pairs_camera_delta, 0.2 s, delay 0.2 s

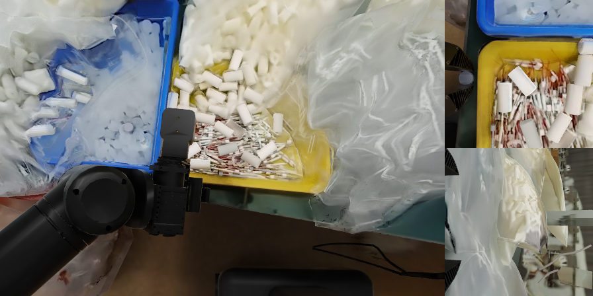R 677 -50 566, -35 -81 46, 93 -35 10, 94. L -73 80 743, 0 8 100, 100 10 -1, 18. Camera 780, 1 -22 -97

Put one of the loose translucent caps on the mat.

L: position x=+1 y=+3 z=+13 rotation rx=+0.5 ry=+0.0 rz=+0.0 grip=-7
